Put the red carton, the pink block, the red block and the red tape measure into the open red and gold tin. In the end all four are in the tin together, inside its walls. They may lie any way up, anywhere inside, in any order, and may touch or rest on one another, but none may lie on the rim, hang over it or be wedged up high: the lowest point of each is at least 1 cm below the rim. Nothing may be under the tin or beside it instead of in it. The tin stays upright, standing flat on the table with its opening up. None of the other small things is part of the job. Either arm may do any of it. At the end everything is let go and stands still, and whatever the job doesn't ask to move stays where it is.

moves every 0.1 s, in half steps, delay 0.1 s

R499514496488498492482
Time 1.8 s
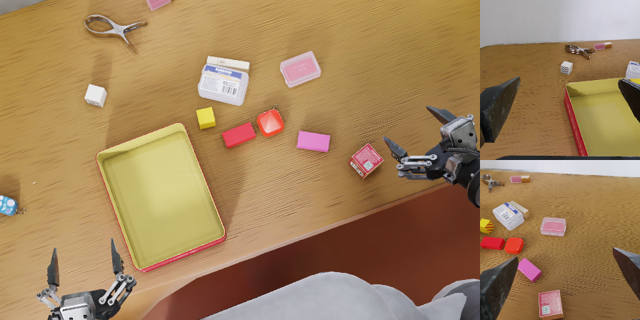C576 R564768336454558568582498557089e628703202 L436768288484527595599498517088e467712134

R496528491478496483482
R488538490478494481486
R483554485478494483500e553478585
R485540487484496489500e548466574
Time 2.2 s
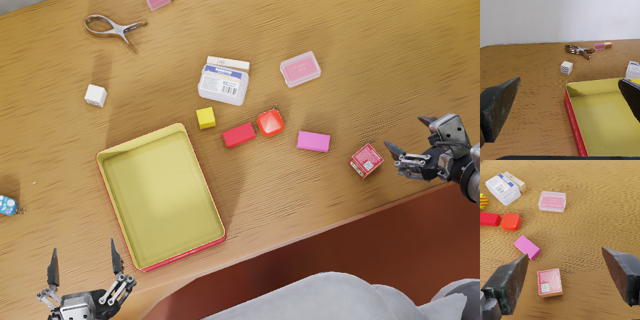C576 R564775334461572557581498558071e633703210 L436768288484527595599498517088e467712134

R490550483485494487500
R491566479481496486500
R488562482482496489500e532488586
R487556488484496489500e533480598
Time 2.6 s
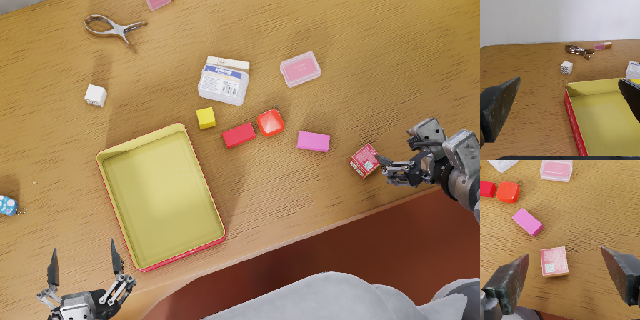C576 R562786330466581547580498560071e640701225 L436768288484527595599498517088e467712134

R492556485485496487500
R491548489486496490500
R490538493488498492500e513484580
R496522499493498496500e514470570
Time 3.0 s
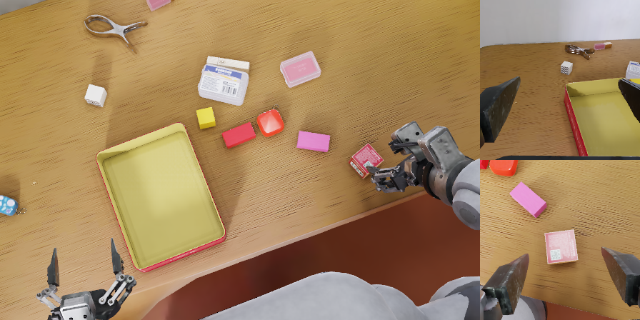C576 R560796328472588538579499561071e644699241 L436768288484527595599498517088e467712134

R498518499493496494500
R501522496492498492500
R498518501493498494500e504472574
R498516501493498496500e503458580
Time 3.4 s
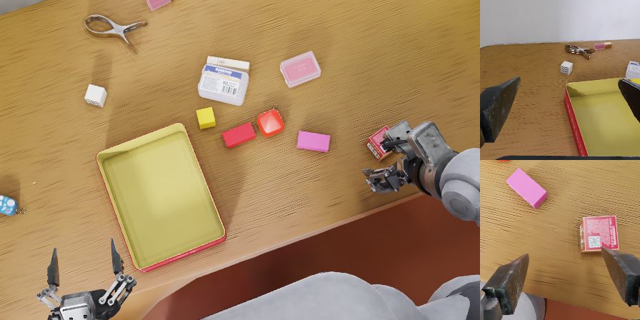C576 R559800327475591533578499562071e646697252 L436768288484527595599498517088e467712134

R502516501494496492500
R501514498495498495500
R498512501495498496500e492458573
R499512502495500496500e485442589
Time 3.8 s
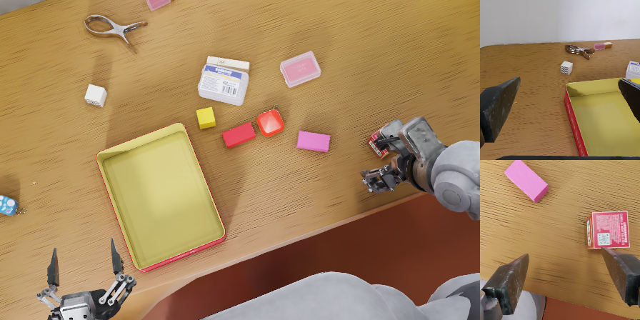C576 R558803327477593528578500563071e646690266 L436768288484527595599498517088e467712134

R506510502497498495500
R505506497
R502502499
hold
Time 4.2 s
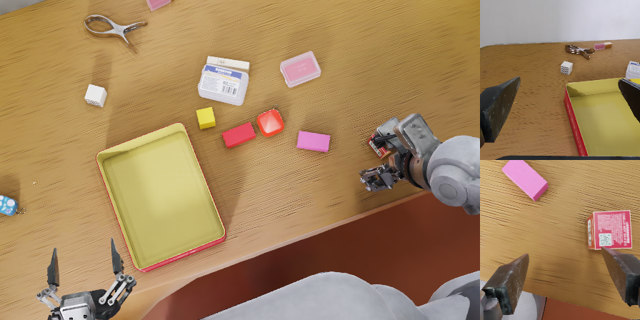C576 R559804327478594527578500563071e644684275 L436768288484527595599498517088e467712134

hold
R513496512501502498500
R524492525501506498500
R532508542502508501500
R533524546502506501500e490472543
R534528543501504498500e484464558
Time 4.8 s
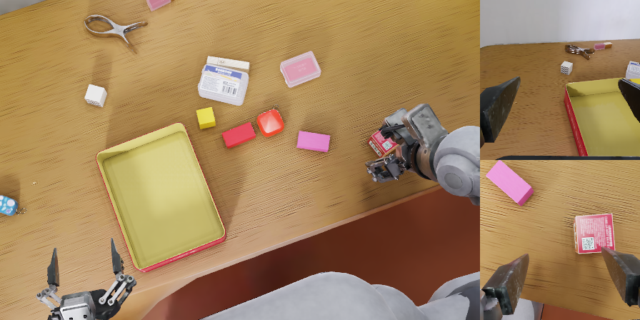C576 R563805333479594528580500560071e645684274 L436768288484527595599498517088e467712134

R524520525
R512522516
R501524513500502500500
R502526507
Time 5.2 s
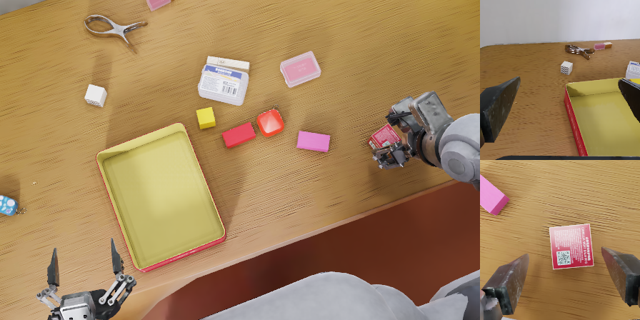C576 R566809338480594528581500559071e642679283 L436768288484527595599498517088e467712134

R503522503
R503518503
R503516503e480488536
R501514502501502498500
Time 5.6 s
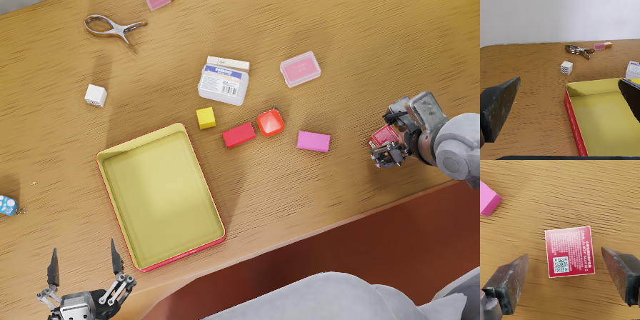C576 R566813340480594528581500558071e637675294 L436768288484527595599498517088e467712134

R501514502
R499512502
R501508504
R499504502500500500460
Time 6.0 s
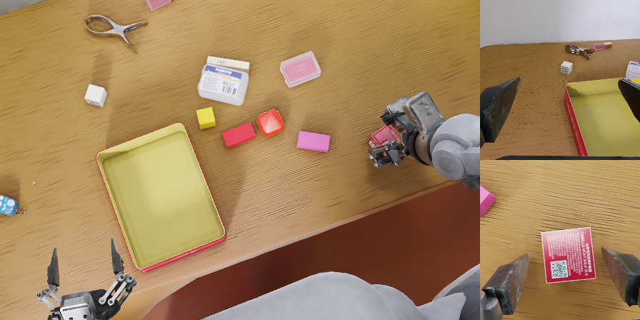C576 R566815340481594528582499558071e633673299 L436768288484527595599498517088e467712134

R499502502500500500460
R499500502500500500460
R499500502499500502460
R499500502499500502465
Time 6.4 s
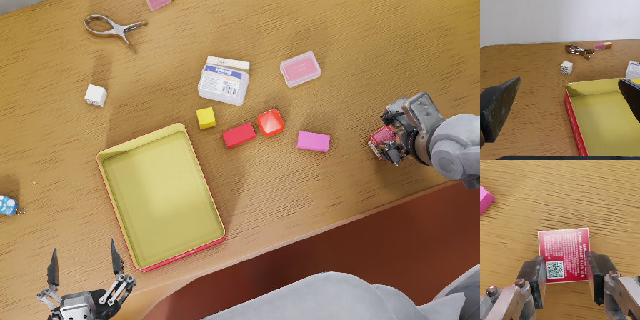C576 R566816340481594528581499558036e633673300 L436768288484527595599498517088e467712134

R501500502500500500465
R502500501500500500465
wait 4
R494470498500496500490
R490440499500494500490
R444424499501490502490
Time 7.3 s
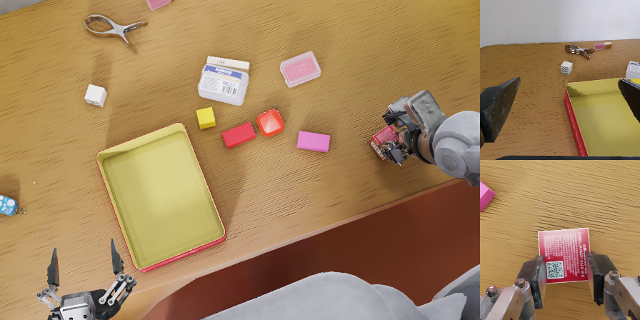C576 R567815340482595527580498559036e635673297 L436768288484527595599498517088e467712134

R409420500503486505490
R404440494503484505490
R417462493501488502490
R427474488500490500490
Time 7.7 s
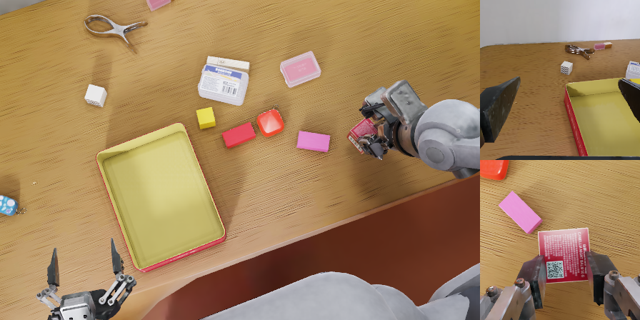C576 R552800339478594526576499566036e635672296 L436768288484527595599498517088e467712134

R446482491500492500490
R445486489500492500490e454476554
R434488490500492500490
R423486487500490500490
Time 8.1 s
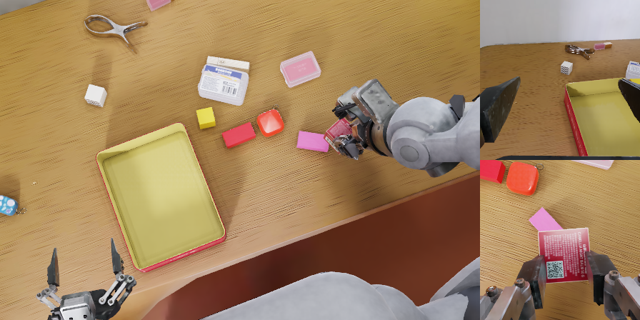C576 R541797338477594525573499569036e626666308 L436768288484527595599498517088e467712134

R445490489500492500490
R441492488500492500490
R433494488500494500490
R421490486499492502490
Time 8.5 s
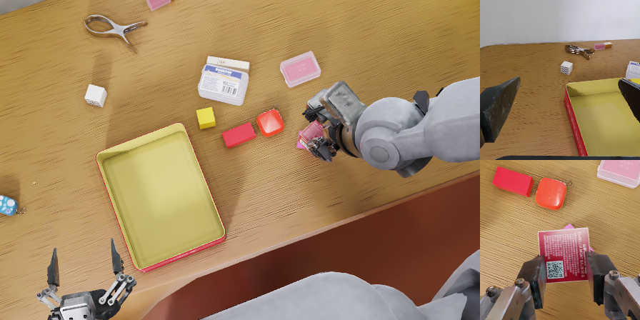C576 R529795336477594524570499572036e615664318 L436768288484527595599498517088e467712134

R445494489499494502490
R444496493500494500490
R434498490500494500490
R420496490502492501490
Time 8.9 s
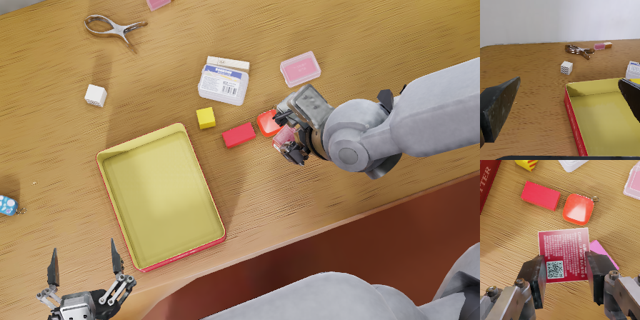C576 R517794334476594523567499574036e604663326 L436768288484527595599498517088e467712134

R446500491
R442500492499494502490e456514523
R434502492498494499490e445516524
R422500489500492500490
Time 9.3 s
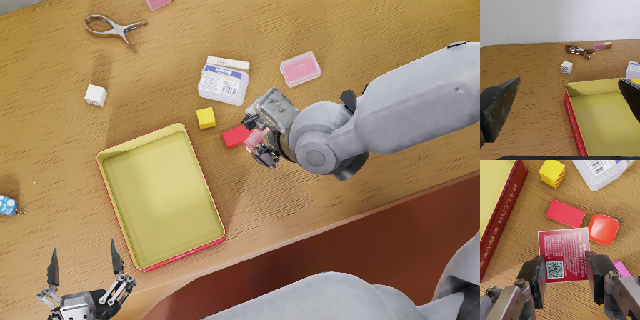C576 R506793333475594523564499577036e594664331 L436768288484527595599498517088e467712134

R442500492
R444504491499496502490
R434506490500496500490
R422504489500494500490
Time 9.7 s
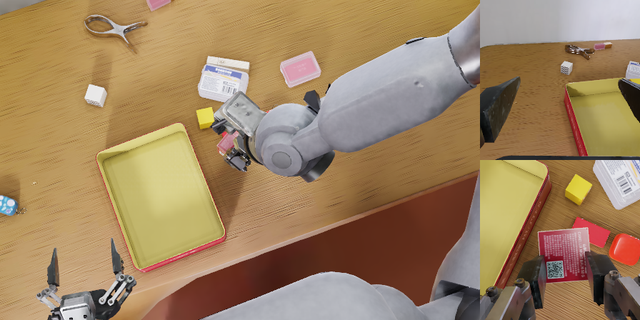C576 R492794332474594522561499579036e581667336 L436768288484527595599498517088e467712134

R443504490499494502490
R446506493499494502490
R436512491500494500490
R423512487500492500490
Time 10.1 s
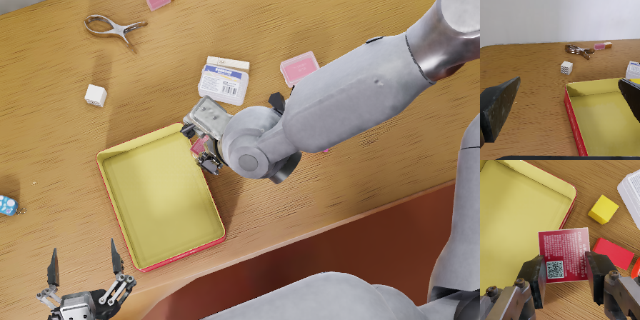C576 R480795330473594521558499581036e570669338 L436768288484527595599498517088e467712134

R445508489
R446510491500496500490
R437518489498494499490
R425520485498492499490
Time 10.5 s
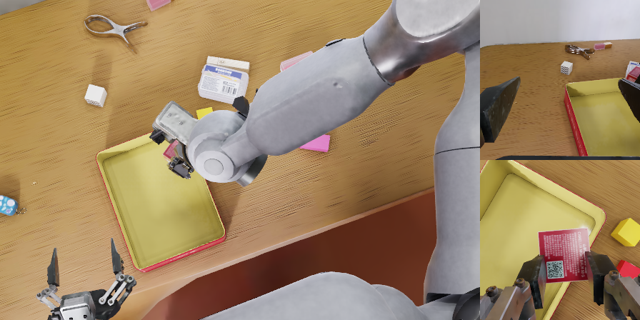C576 R468797329472594520555499584036e559672339 L436768288484527595599498517088e467712134

R446514491500494500490e465534499
R449520490499494502490e469542498
R443532488499492502490
R439534487500490500490
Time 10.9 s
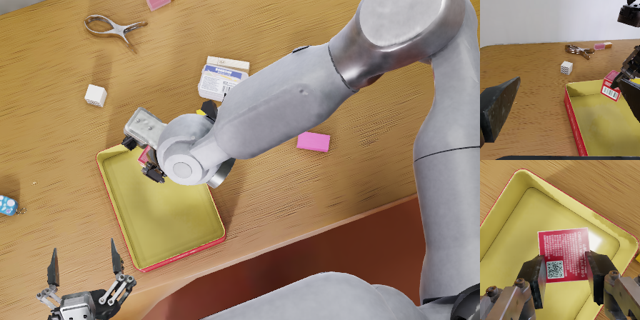C576 R457801328471594518550499586036e550678339 L436768288484527595599498517088e467712134

R453526491498492499490
R469528493
R482532497500496500490e487532496
R488532492e491530495
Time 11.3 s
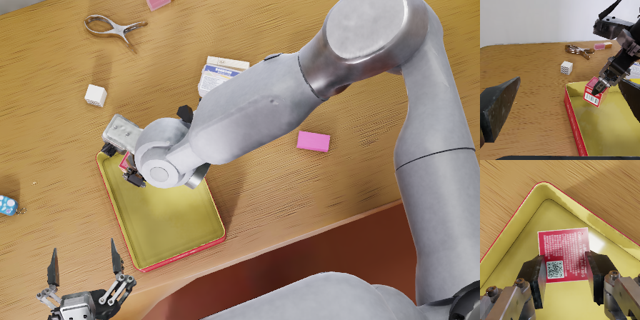C576 R449807327470594516546499589036e542683337 L436768288484527595599498517088e467712134

R491526493500496500490
R490520493
R495518495
R495514495
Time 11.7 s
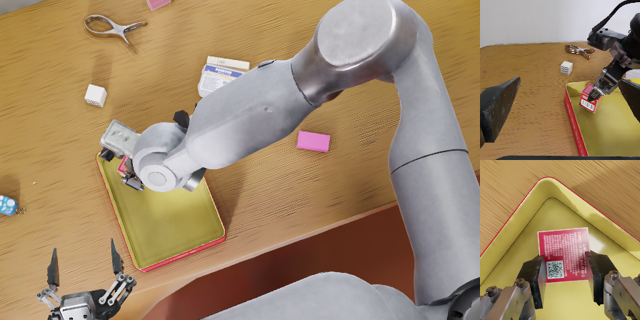C576 R447812326470594516544498590036e540687337 L436768288484527595599498517088e467712134

R493512496498498501490
R493512496
R497514497500498500490
R495512495
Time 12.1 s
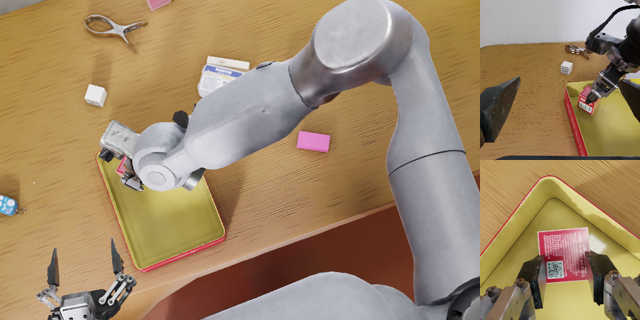C576 R446814326469594515543499590036e540689336 L436768288484527595599498517088e467712134

R497506495
R497502497
R499500496
R499500496
R499500496
R499500496
R499500496
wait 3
R499500498500500500523
R500500500500500500523
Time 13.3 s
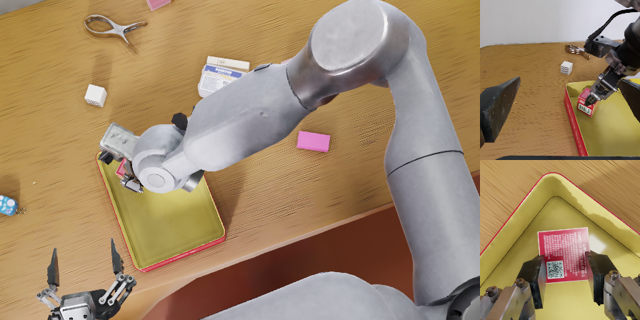C576 R446815326469594515542499591037e539690336 L436768288484527595599498517088e467712134

R500498500500500500520
R500498500500500500507
hold
hold
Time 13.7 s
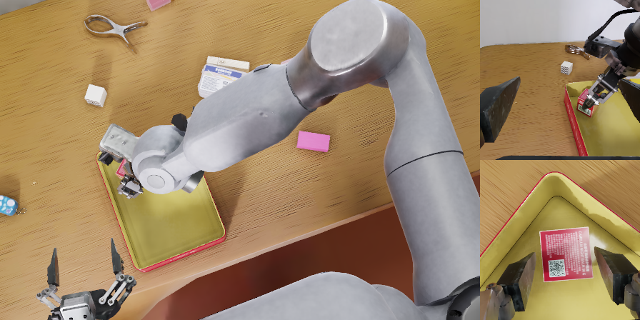C576 R446815325469594515542499591058e539690336 L436768288484527595599498517088e467712134

hold
R500472500
R500446500
R523444506500494500500
R553458513500488500500
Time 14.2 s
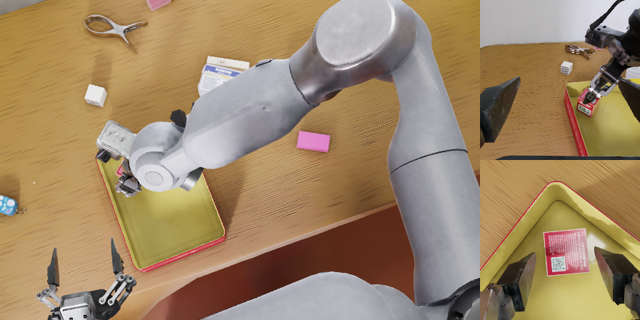C576 R446808325469594515542499591058e541686337 L436768288484527595599498517088e467712134

R546480513500492500500
R551492510
R562496507500496500500
R575496513501494498500
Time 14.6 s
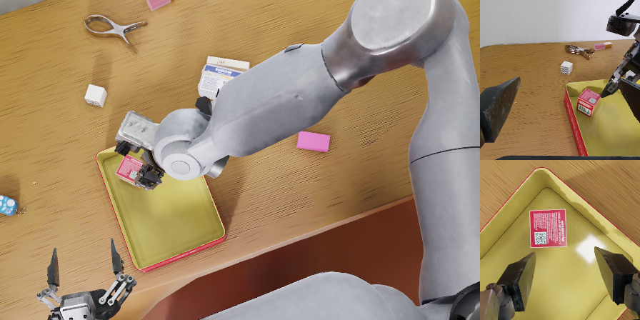C576 R456804327468594513537500593058e551680339 L436768288484527595599498517088e467712134

R575496513
R577498513500496500500
R578500511500496500500
R578502511501496498500e554466494
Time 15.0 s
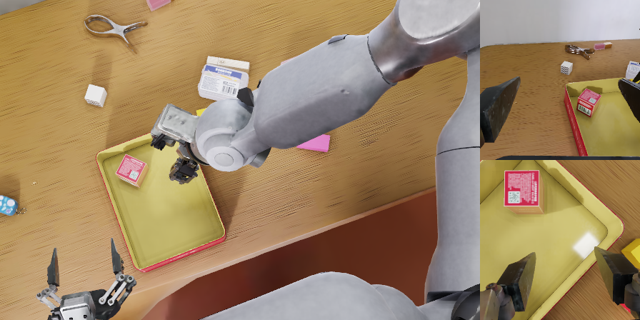C576 R471803330468594512533499594058e563675339 L436768288484527595599498517088e467712134

R576504511e550466493
R577504515500496500500
R579504514
R579504514501498498500
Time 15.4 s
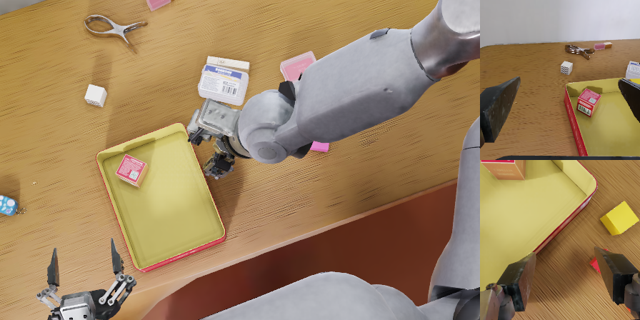C576 R485804332467594511530499595058e575670337 L436768288484527595599498517088e467712134

R576506511501496498500
R575506513
R577508513498498499500
R575508513498496499500
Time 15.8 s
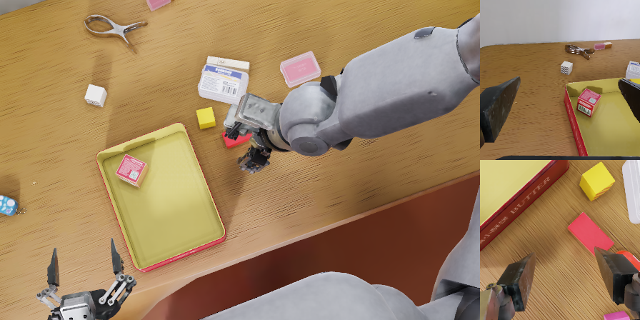C576 R498804334467594510528499596058e585668335 L436768288484527595599498517088e467712134

R577508515
R577510513500498500500
R575510513500496500500
R575514513
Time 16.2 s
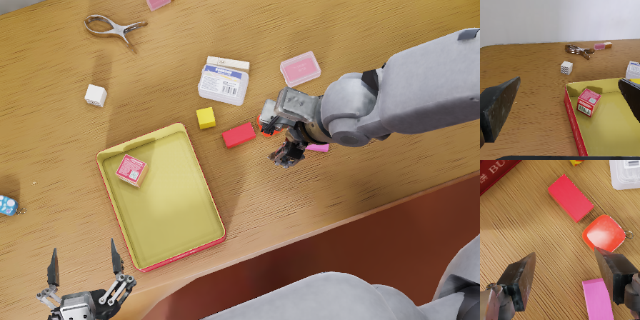C576 R514806337467594508524500597058e598665330 L436768288484527595599498517088e467712134

R570514517501498498500
R560514515
R548510513500498500500
R529506508
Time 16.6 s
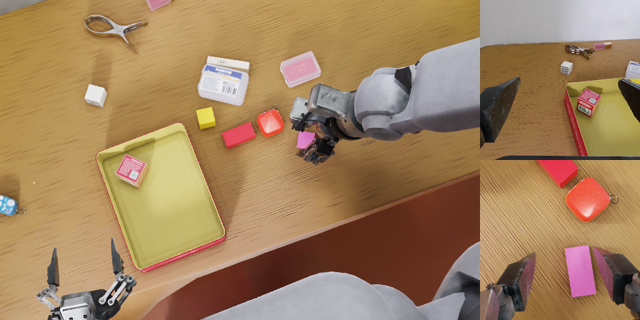C576 R526808339467594507521500598058e605664326 L436768288484527595599498517088e467712134

R525510509501498498500
R521514508
R523516506500498500500
R520514503500496500500
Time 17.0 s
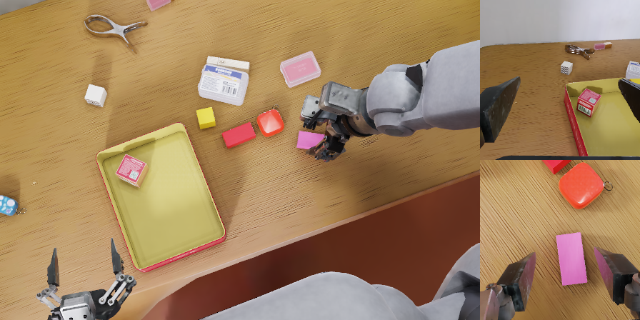C576 R530810340466594507519500598058e606664324 L436768288484527595599498517088e467712134

R518512503
R513510504
R514510502
R514510502501498498500
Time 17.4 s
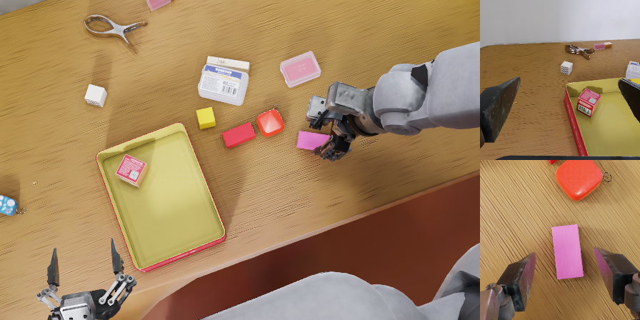C576 R533812340466594506518500598058e607665324 L436768288484527595599498517088e467712134

R514510502
R510508503e507508496
R506504500e507508496
R504502501
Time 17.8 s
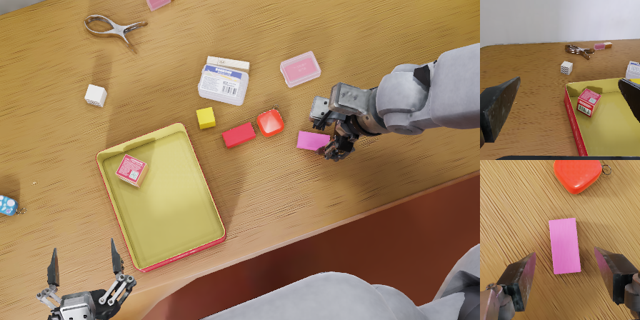C576 R534813341467594506517499599058e607665324 L436768288484527595599498517088e467712134

hold
hold
R502502499
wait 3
R498514501
R495524503
R492524500
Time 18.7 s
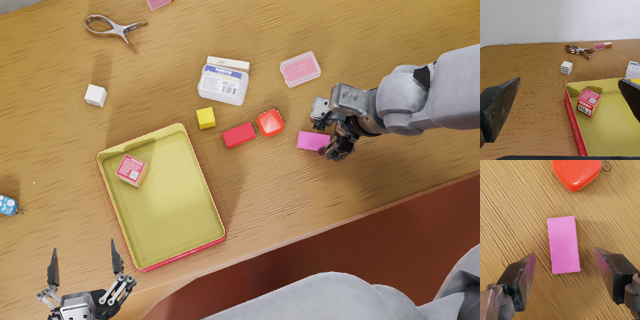C576 R535815341467594506517499599058e607667324 L436768288484527595599498517088e467712134

R492518500499498502500
R492514498
R496514499
R494512500
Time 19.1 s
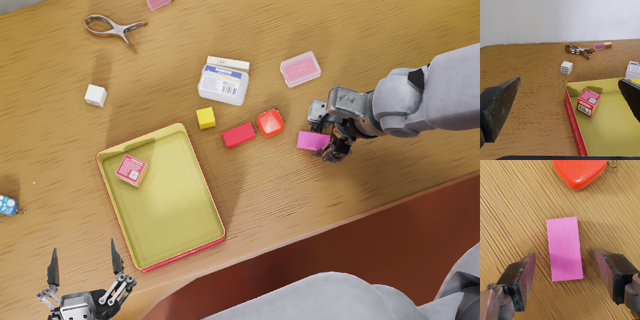C576 R534819341466594506516500599058e605669326 L436768288484527595599498517088e467712134

R494512500
R494512500
R496508501
R496504501500500500460
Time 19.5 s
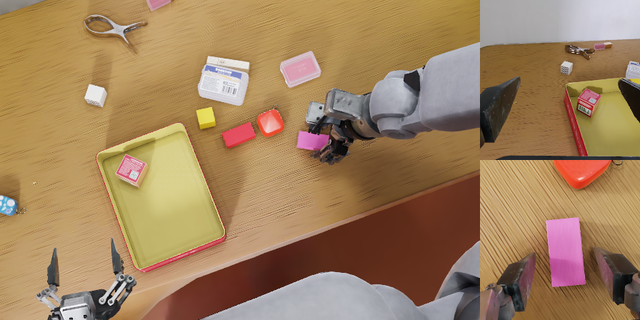C576 R533821341466594506516499599058e603671327 L436768288484527595599498517088e467712134

R496500501500500500460
R496500499500500500460
R498500499500500500471
R498500499500500500472
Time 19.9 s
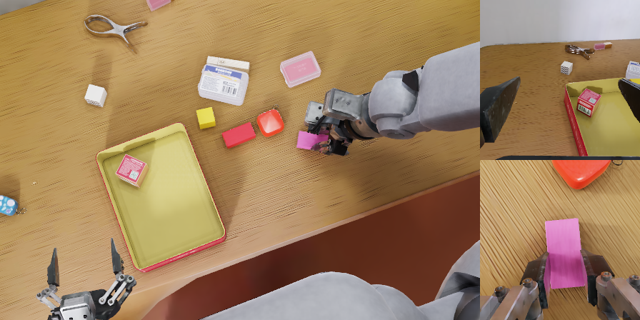C576 R533821341466594506516499599029e603671328 L436768288484527595599498517088e467712134

R498500499500500500472
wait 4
R497470497500494500490
R493440494500488500490
R465422484499478502490
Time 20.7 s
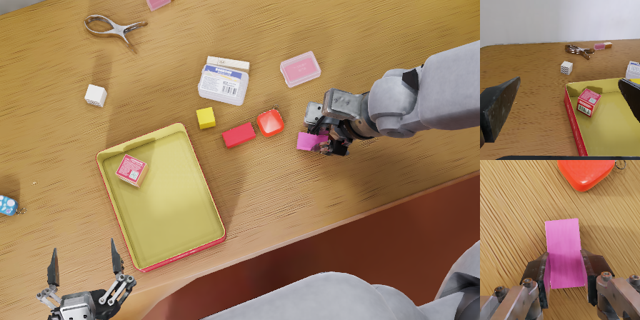C576 R532818340467594505513500599030e603669327 L436768288484527595599498517088e467712134

R442420469499472502490
R433440465502474501490
R435460465502478501490
R438470462502482501490e473492513
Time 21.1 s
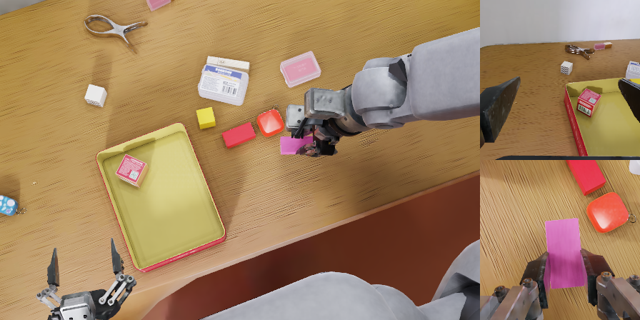C576 R522805334466594499496500600030e601660327 L436768288484527595599498517088e467712134

R459480474499488502490e486500506
R456486471499488502490
R448490469500486500490
R435486457500484500490
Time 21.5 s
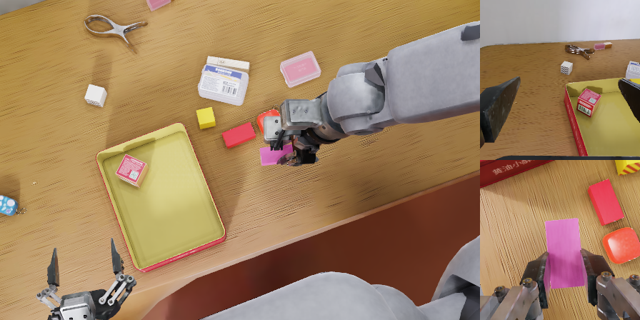C576 R512801329466594496487500599030e596659329 L436768288484527595599498517088e467712134

R458492472500490500490
R457494469500488500490
R448496465500486500490
R435494459499484502490
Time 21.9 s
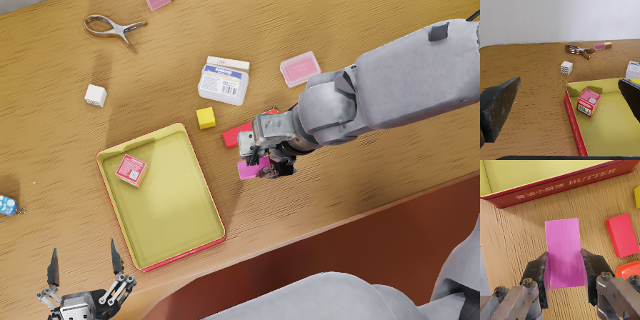C576 R502800322467594493478499598030e587659333 L436768288484527595599498517088e467712134

R458498472500490500490
R458502474500490500490
R446504468500486500490
R436504461500484500490
